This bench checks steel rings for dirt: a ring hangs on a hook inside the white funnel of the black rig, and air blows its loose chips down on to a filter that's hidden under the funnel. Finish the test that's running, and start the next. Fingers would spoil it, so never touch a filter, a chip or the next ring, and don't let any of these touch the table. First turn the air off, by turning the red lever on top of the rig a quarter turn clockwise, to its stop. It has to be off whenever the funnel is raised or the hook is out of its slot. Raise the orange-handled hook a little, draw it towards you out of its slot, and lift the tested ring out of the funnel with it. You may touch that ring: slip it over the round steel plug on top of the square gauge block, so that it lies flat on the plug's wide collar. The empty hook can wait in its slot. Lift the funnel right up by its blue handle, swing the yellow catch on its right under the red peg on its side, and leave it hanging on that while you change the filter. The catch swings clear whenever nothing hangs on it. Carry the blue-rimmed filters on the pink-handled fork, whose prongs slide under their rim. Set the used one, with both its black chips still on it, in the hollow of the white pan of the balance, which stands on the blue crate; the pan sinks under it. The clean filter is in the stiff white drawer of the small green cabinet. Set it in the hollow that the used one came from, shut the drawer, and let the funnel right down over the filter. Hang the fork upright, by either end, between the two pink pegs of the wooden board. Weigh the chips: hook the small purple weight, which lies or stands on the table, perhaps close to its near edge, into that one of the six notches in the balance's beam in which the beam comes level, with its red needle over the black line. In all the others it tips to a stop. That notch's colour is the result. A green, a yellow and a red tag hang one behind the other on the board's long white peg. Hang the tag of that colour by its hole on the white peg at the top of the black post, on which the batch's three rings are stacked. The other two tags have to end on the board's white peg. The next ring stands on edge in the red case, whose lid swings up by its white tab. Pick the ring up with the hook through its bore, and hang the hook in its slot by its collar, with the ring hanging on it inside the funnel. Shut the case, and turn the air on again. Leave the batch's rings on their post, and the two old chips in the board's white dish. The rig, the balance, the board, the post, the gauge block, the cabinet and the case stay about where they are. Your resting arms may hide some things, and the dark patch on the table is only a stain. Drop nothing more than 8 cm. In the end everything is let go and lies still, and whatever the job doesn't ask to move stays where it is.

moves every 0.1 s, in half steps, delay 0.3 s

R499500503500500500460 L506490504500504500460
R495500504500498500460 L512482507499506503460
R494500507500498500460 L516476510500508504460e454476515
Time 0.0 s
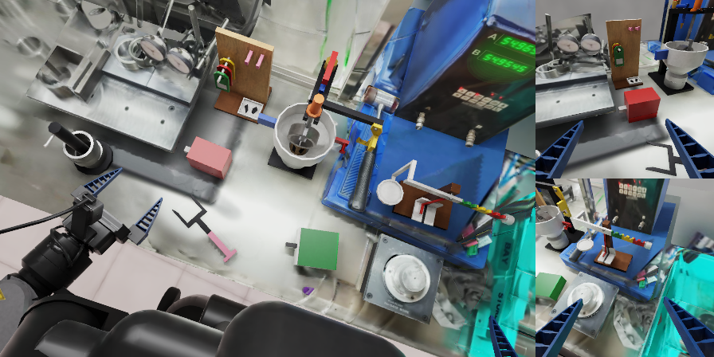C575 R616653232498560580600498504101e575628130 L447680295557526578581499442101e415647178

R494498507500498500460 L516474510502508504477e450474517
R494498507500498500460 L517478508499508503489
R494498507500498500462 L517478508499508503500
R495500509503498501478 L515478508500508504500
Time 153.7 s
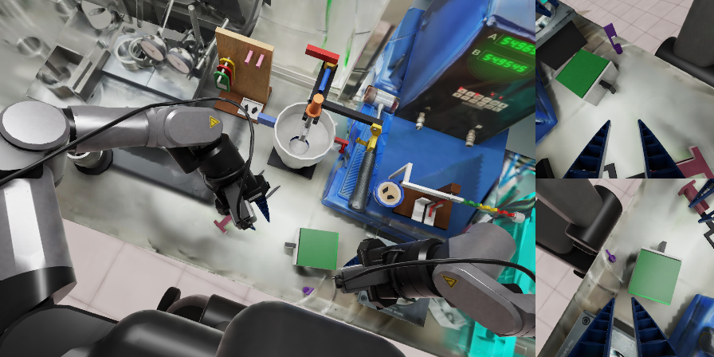C575 R552689249463593495479497598020e615596206 L508705279544569443411525461034e427621294

R509504476501488493500 L485498505524532500500
R511506475501490493500 L484498503525532502500
R511508475502492495500 L485498505525530502500
R511510475500492496500 L485500505527528501500
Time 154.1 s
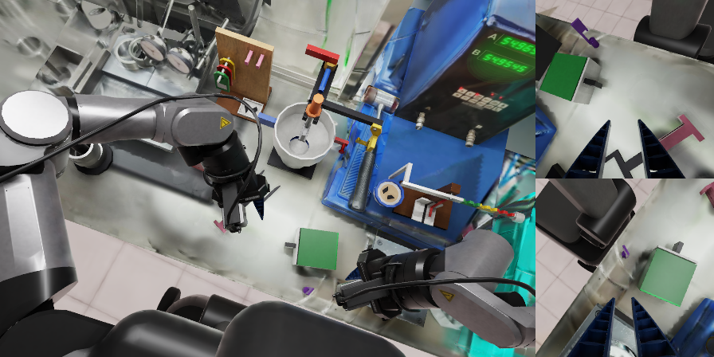C575 R554690244469595492470498595020e615595204 L504705281531579447405528487034e430616295

R509510476500492496500 L485502505527528501500
R510510478500494496500 L486502504524526500500
R506508484 L492500502515516500500
R506506484501496497500 L494502501513514500500
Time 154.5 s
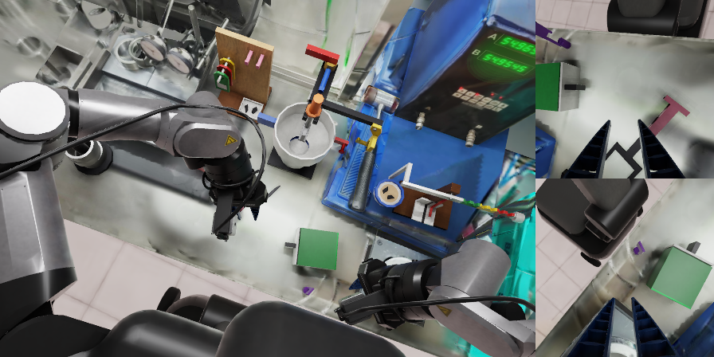C575 R556692239473596491464498593020e615595202 L500706282520589459405527513034e431611296

R506506484501494497500 L493504503518516500500
R505508482499496498500 L492502502518518500500
R504506489 L496500500511512499500
R502502495 L496502500513512500500
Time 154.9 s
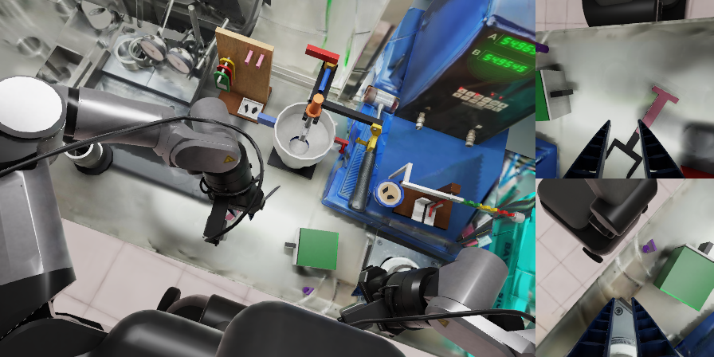C575 R558693237475596491461499592020e616595201 L498707283516593467407525526034e432608296

L492504502520516500500
L493502499517518499500
L491502500515516500500
L492504502515516500500
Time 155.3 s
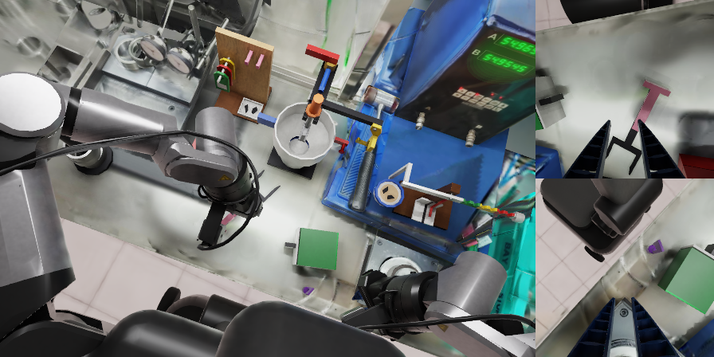C575 R558694235476597490460499591020e616595200 L497707284512596476410521538034e432605296

L494504501515514500500e496508500
L496502500513512500500e493512499
L496502495509512500500
L496502497509510500500
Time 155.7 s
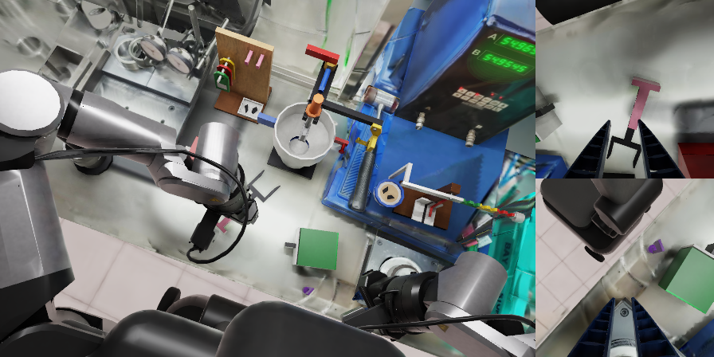C575 R558694235476597490460499592020e616595200 L495708285511599487415516550034e433603296

L495502498511510499500
L495502498512512501500
L494502501512510501500
L497500499506508499500e493514499
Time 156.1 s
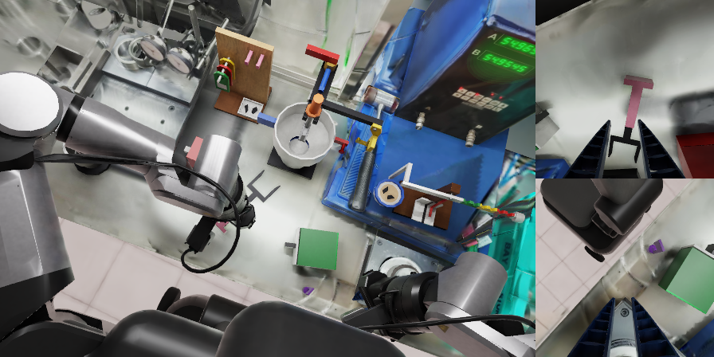C575 R558694235476597490460499592020e616595200 L494709285510599495419511558034e432605296

L496500497506508499500e491518500
L497502499509508500500
L496502497509510500500
L496504495511510499500
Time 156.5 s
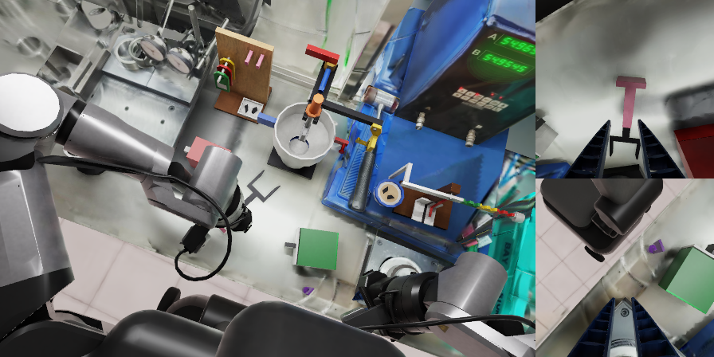C575 R558694235476597490460499592020e616595200 L493710286510600502424506564034e431606296

L494504496512510501500
L495504494505508502500
L497502495e493512499
Le493512499
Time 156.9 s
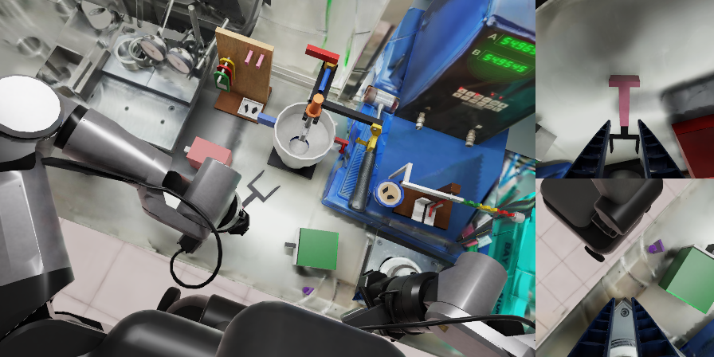C575 R558694235476597490460499592020e616595200 L492710287510599510428500569034e431607295

L503498496
L504498498
hold
R500512500
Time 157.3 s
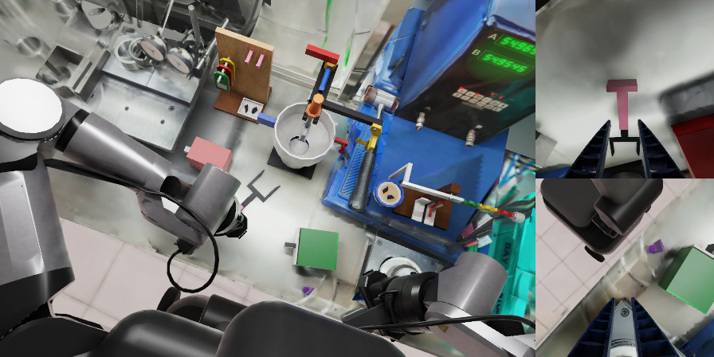C575 R558694235476597490460499592020e616596200 L491710286509599510429500570034e430609295

R500524500
R499530498
R497530499
R497530499
R499528498
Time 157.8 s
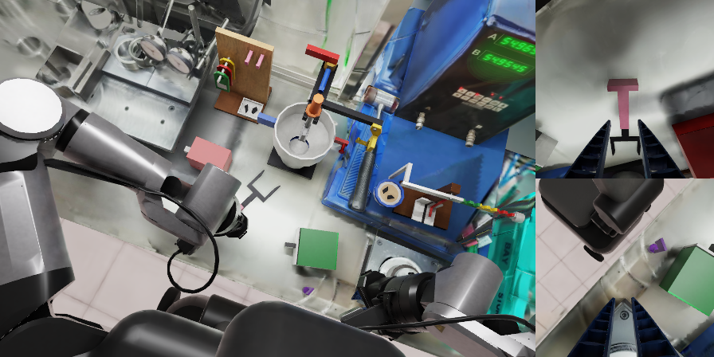C575 R558698235476597491459499591020e616597202 L492710286510599510429500571034e430609295

R504522500499500498500
R508516503
R511506506
R514498507
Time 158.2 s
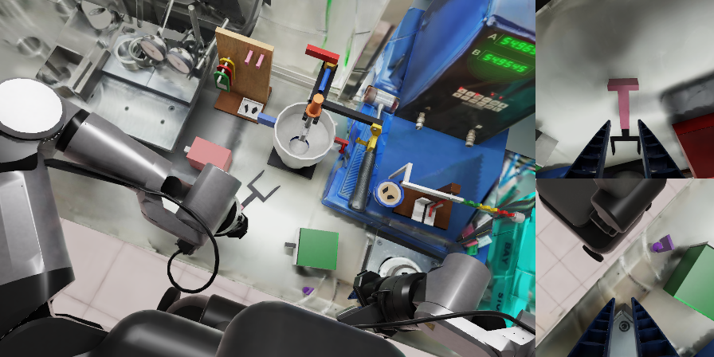C575 R558703235476597490459499591020e616599204 L492710286510599510429500571034e430609295

R517494508e504502485
R520494510e503502483
R525496511
R530494512
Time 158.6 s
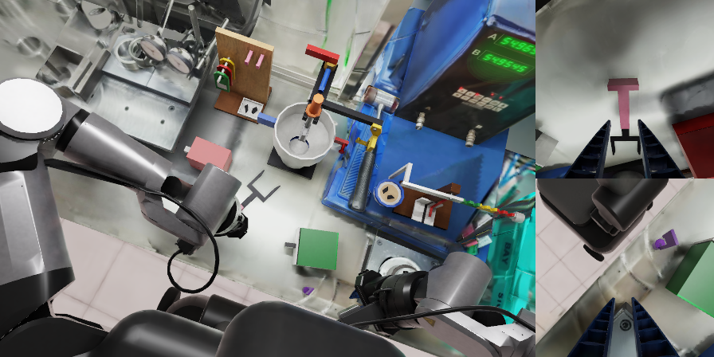C575 R560703235476596490458499591020e616600203 L492710286510599510429500571034e430609295

R534494515
R536494516502502495500
R538494520504502494500
R537494522504504494500
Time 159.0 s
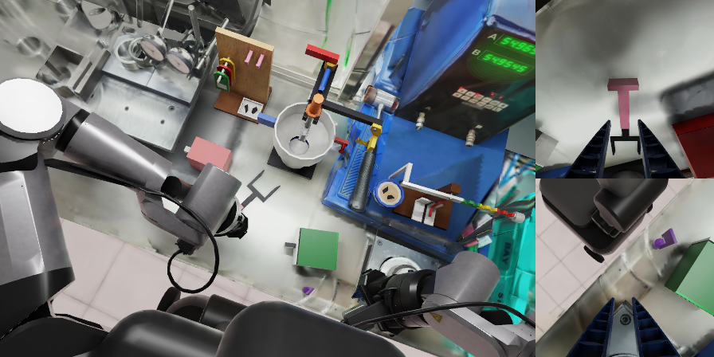C575 R561702235474596489458500591022e616600201 L492710286510599510429500571034e430609295

R530496521504504494500
R525498521505502496500
R514494516505502496500
R504492514504504494500
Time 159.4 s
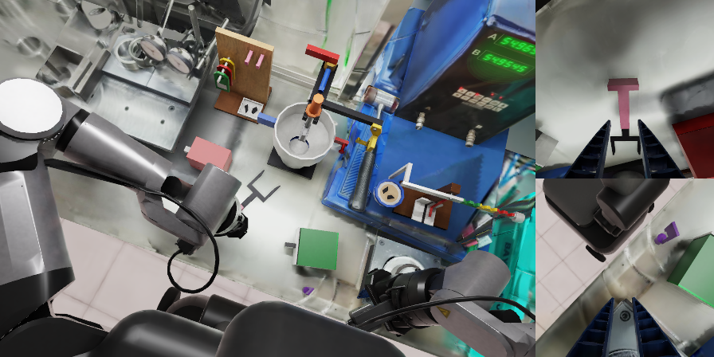C575 R564701235474596488458500591022e616599200 L492710286510599510429500571034e430609295

R495490509505500496500
R490490507
R492494506
R489462501
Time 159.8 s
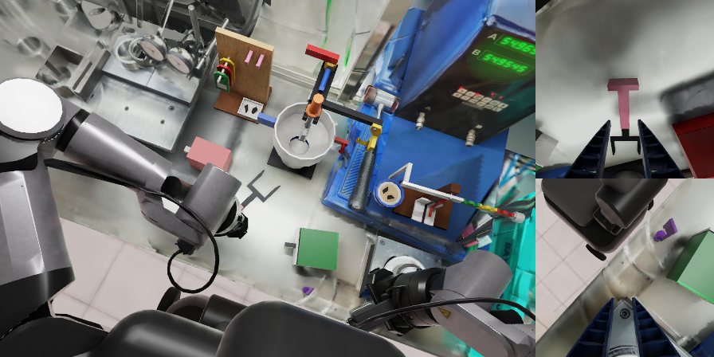C575 R564700235476596489459501591022e616599200 L492710286510599510429500571034e430609295

R486428498
R491448504
R499484507
hold
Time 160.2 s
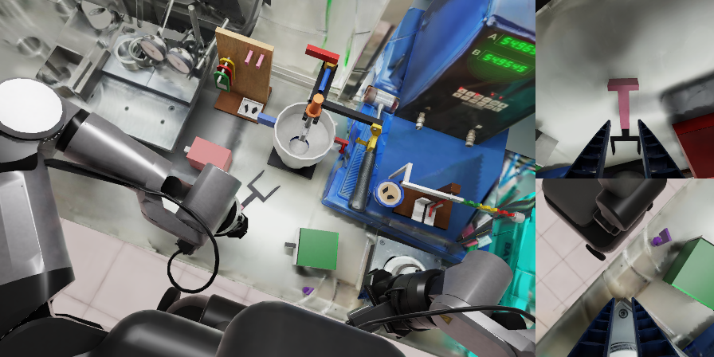C575 R561692235476596489459500591020e616597199 L492710286510599510429500571034e430609295

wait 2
R494500505493492510508
R487500510486482522508
R489504518483480525500
R486506518482480524500
